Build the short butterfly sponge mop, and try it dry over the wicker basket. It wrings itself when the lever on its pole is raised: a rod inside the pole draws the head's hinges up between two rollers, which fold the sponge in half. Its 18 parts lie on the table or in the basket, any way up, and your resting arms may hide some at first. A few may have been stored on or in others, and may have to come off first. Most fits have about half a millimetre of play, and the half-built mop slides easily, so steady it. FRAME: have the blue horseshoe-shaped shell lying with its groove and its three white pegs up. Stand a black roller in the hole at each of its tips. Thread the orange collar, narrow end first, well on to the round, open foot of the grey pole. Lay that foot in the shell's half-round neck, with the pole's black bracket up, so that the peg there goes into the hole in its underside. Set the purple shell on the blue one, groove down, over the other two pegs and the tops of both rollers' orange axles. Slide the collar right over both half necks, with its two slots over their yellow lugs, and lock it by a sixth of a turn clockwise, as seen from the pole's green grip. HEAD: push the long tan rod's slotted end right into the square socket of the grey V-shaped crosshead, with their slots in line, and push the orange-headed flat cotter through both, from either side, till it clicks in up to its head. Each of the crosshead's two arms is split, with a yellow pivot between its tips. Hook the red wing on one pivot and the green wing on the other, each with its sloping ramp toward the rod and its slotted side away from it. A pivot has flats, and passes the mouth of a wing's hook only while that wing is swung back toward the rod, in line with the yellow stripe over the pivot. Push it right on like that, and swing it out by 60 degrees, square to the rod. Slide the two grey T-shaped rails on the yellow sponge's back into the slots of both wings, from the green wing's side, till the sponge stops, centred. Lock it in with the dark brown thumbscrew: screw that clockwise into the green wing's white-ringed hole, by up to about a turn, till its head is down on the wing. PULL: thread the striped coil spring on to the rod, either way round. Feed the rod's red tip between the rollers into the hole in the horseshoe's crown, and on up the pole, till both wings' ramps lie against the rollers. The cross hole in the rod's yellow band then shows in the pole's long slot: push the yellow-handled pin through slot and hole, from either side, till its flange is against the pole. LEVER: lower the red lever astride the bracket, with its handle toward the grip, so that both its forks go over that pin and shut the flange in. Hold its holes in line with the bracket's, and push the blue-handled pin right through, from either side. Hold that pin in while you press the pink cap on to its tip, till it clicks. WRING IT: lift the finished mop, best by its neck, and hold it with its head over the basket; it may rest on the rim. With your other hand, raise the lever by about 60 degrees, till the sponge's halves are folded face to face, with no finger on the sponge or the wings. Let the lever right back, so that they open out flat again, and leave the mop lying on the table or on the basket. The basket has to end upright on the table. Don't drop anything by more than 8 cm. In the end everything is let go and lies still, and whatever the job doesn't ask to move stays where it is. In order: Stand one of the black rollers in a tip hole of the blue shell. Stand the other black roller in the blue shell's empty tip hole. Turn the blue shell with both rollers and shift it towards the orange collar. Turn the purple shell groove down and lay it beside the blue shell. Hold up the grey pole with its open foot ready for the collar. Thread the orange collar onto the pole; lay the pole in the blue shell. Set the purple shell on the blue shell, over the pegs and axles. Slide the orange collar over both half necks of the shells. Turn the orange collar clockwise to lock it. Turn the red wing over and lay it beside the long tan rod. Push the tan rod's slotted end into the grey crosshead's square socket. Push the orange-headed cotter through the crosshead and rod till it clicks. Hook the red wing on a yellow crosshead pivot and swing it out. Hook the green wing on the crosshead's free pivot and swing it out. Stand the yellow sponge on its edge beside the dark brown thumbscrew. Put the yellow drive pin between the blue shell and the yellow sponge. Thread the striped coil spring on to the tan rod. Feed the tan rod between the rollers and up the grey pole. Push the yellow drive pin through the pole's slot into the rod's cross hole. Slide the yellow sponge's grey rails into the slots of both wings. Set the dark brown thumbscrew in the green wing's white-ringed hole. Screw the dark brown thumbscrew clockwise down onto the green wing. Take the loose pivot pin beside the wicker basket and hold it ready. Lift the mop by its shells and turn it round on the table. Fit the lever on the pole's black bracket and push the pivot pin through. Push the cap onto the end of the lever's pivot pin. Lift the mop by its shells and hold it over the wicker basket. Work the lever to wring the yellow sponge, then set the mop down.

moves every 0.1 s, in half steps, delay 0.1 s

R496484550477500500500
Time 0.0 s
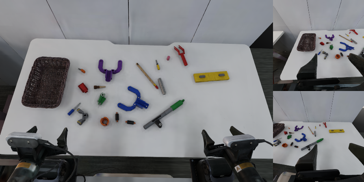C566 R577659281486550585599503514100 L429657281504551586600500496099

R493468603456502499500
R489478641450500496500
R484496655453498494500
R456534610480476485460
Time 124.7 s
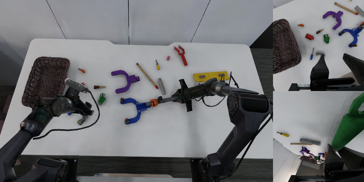C566 R554720334445583511522527406022 L446686315518590539591500459063

R501514498
R503512497
R503508497
R503504497
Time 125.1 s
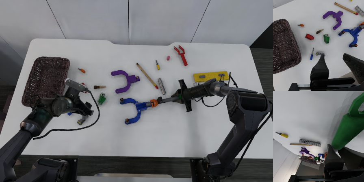C566 R554721335445582511522528406022 L446686315518590539591500459063

R501504496
R503504495
R503504495
R501502496
R501502496
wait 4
L510510522487478489487
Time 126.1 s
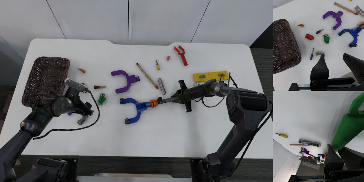C566 R554722334445583511522527406022 L446686315518590539591500459063

L519520543474456478487
L528528559466440472493
L531534562463432468500
L533536564463430470500
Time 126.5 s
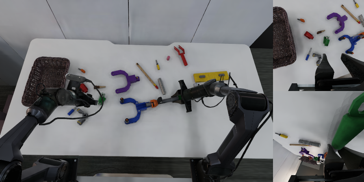C566 R554722334445583511522527406022 L449688322520593532597486481051

L533536564463428470500
L533536564463428470500
L533536564466428472500
L533536564466426472500
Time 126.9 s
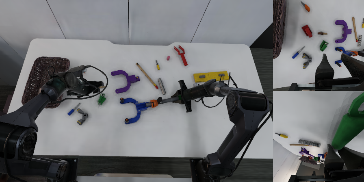C566 R554722334445583511522527406022 L454693334524594523592471524050

L533536566466426472500
L533536566464426472500
L533536566464426474500
L533538566464426474500
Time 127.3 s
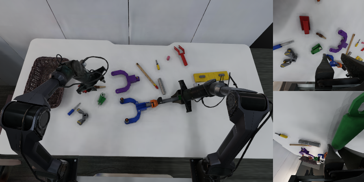C566 R554722334445583511522527406022 L460699348531594517565467569050

L533538566464426474500
L533538566464428472500
L535538565464428472500
L535538565464428472500
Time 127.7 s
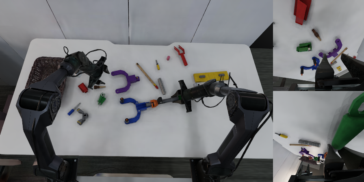C566 R554722334445583511522527406022 L464703360537592515531473591050

L536538567464428472500
L536538569463428470500
L536538569463428470500
L524528543472452478500
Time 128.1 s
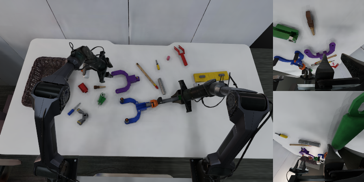C566 R554722334445583511522527406022 L470709372544588516489488599050

L512520515482474488500
L504512499491492496500
L501508496
L501508496
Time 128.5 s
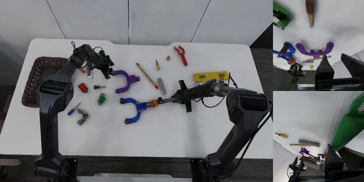C566 R554722334445583511522527406022 L472711376548586516472497596050

L501510496
L501508496
L501506498
hold
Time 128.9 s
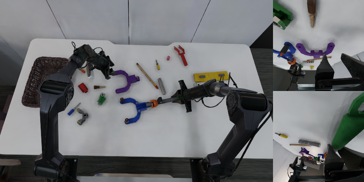C566 R554722334445583511522527406022 L472712376548587515472499596050

hold
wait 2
L511518503
L520534507
L523538509
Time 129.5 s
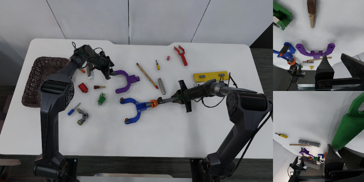C566 R554722334445583511522527406022 L472714376548587514472500596050

L524536506
L523526509
L519520512
L515514511
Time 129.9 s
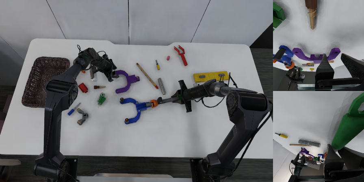C566 R554722334445583511522527406022 L475720376548587512473501596050

L515512509
L513510509
L515512509
L515514509
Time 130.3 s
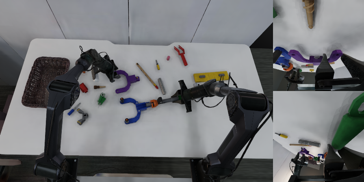C566 R554722334445583511522527406022 L476723377548587513473501596050

L514512507
L510506506
L508502506
L506498507
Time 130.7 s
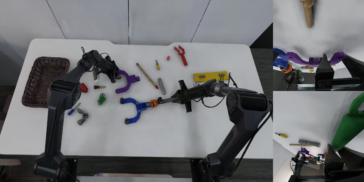C566 R554722334445583511522527406022 L478725377548587513473501596050

L506498507
L505498505
L505498505
L505500503
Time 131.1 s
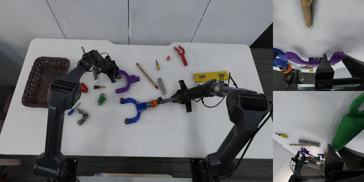C566 R554722334445583511522527406022 L478725377548587513472500596050

L502500501
hold
hold
hold
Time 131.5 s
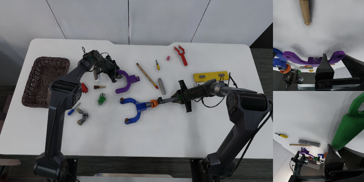C566 R554722334445583511522527406022 L478725378548587514472500596050

L500500500500500500460
L500500500500500500460
L500500500500500500466
L500500500498500500478
